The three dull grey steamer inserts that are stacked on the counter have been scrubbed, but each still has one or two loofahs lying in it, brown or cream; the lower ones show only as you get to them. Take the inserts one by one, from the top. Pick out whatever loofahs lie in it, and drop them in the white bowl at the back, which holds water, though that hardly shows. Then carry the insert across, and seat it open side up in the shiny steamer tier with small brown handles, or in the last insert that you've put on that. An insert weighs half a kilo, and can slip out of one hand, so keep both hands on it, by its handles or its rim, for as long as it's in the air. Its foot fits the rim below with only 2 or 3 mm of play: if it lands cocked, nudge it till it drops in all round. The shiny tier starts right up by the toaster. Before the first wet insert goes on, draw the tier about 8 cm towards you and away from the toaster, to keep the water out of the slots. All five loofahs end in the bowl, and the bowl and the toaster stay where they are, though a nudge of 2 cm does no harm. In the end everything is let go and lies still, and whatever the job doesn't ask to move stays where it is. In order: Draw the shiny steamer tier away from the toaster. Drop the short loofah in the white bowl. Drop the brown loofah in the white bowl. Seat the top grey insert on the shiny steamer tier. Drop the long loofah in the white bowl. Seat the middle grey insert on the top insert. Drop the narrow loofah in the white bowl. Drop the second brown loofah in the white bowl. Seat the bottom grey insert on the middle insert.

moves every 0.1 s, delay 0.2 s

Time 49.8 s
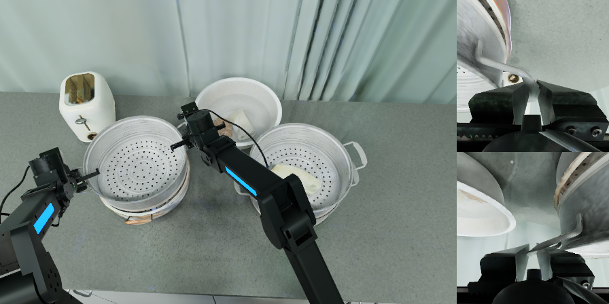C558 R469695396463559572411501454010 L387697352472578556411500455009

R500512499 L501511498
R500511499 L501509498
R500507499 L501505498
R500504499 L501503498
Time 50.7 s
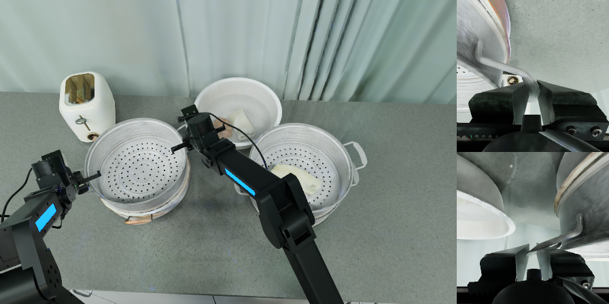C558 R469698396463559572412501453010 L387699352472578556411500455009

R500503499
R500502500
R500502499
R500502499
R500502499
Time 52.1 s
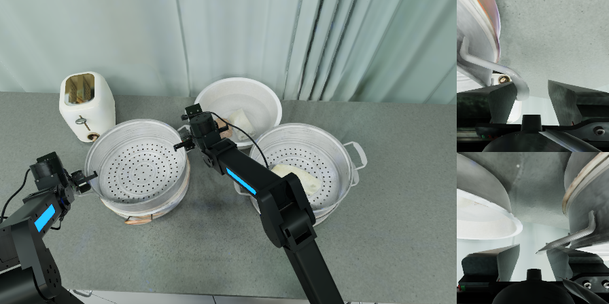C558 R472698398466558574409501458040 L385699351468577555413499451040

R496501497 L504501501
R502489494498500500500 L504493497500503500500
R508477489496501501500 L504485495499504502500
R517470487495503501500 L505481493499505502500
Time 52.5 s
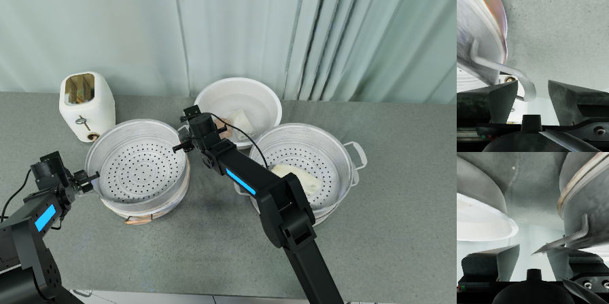C558 R471699396464560572411500455040 L387699351471578556411500455040

R523470487495504502500 L507482493499505501500
R520484491496503501500 L505487496500503501500
R523490493495503500500 L509486496500504501500
R527491491495503499500 L514484494500506501500
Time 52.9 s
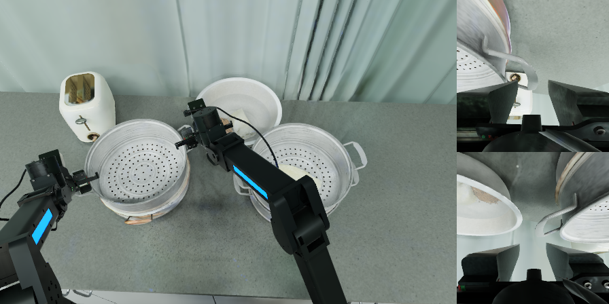C558 R477687392465562571409497458040 L389692349472577557409498459040

R534488491495504499500 L518484494500507501500
R536487493496504500500 L520489494500507500500
R536491493496504499540 L522494494499507500500
R536494492495503499540 L522494495500507500500
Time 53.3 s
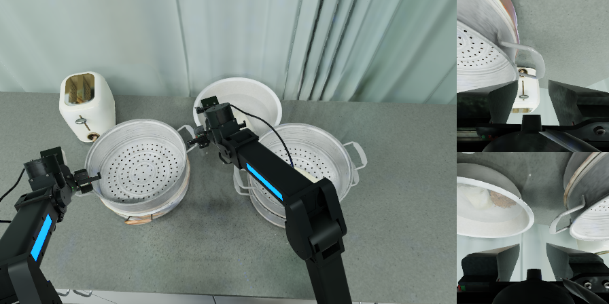C558 R488683388469566568408496462040 L394687347476577560406496466040

R536494492496503499529 L523495496500506500500
R536494493496503498510 L523496497500505499500
R536495493497503498500 L522497498500505499500
R536496492496502498500 L522497497500505499500
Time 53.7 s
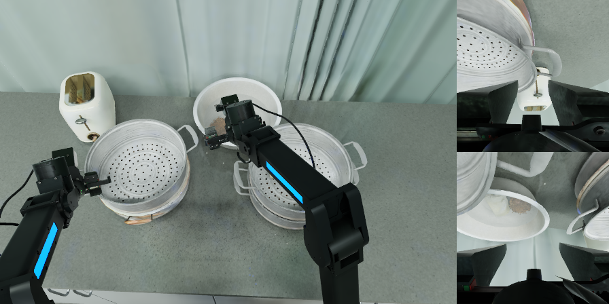C558 R501681385473570566406495467082 L403684345481576562403496475040

R536496493496502498500 L522497498500504499500
R536495493496502498500 L522498498501504499500
R536495492497502498500 L522499498501504499500
R536496492497502498500 L521498498501504499500
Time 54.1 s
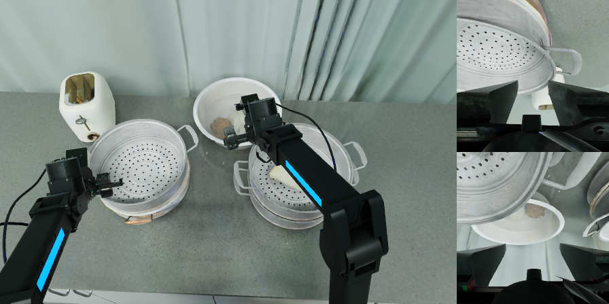C558 R515679382477574564405496470082 L412684344487576563402497482040

R536496493496502498500 L521497498501504500500
R536496493496502499500 L521498498500503500500
R536495491496502499500 L521498498500503499500
R535494491497502498500 L520498498500503499500
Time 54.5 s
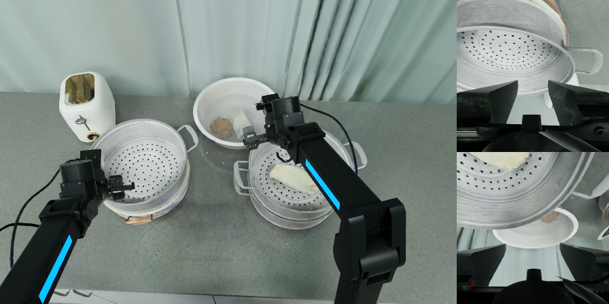C558 R528677380480577561404497473082 L421683344491576565401498489040

R535495491496502498500 L520497497500504499500
R535495492496502498500 L521498497500504500500
R535495492496502499500 L521498497501504500500
R535492492497502499500 L521498497501504500500
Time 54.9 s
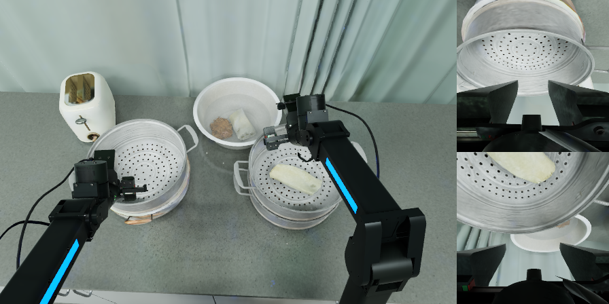C558 R542676377485580558403498477082 L429682343497576565400499496040

R535492492497502499500 L520497498501504499500
R534493492497502498500 L520497498501503499500
R520495494 L512498498
R517495494498501499500 L510499498500501500500
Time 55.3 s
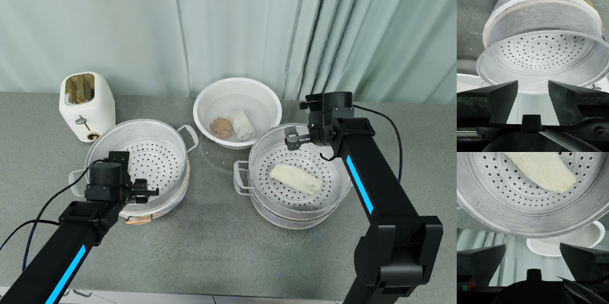C558 R555674374488583555402499481082 L438681342502575566400499503040

R518494494498501500500 L510499499500501500500
R521494495 L511498499500502500500
R515496496499501500500 L506498499
R510496497 L505497500501500500500
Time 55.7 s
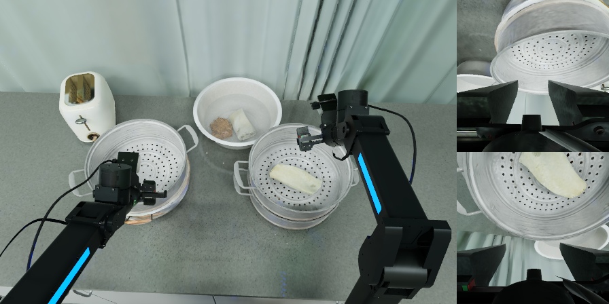C558 R563673372490584553401499483082 L443681341504576565400500507040

R508496497499500500500 L505497501501500500500
R510496497 L505497501
R509497497 L504497501501500500500
R508498497498500500500 L504497501
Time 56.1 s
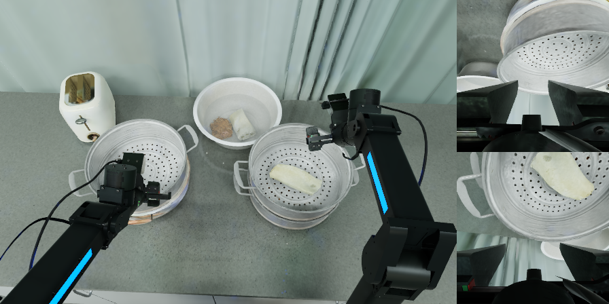C558 R566672371491584553401500484082 L445681341505576565400499509040

R508497497 L504497501501500499500
R508498497 L504496501
R506499497 L503496501
R502499499 L501497501
